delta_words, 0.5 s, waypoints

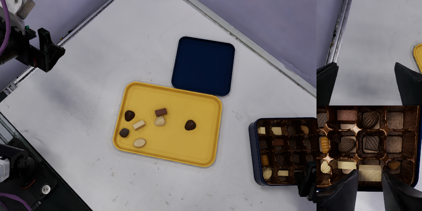R 376 694 12, -1 75 66, 100 1 0, 34. L -282 539 324, 44 51 73, 86 0 -52, 86. Camera 762, -2 96 28, 100 2 0

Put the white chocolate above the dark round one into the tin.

R right 0 tipaway 0 open 15 L down 1 near 1 tipaway 0 open 1
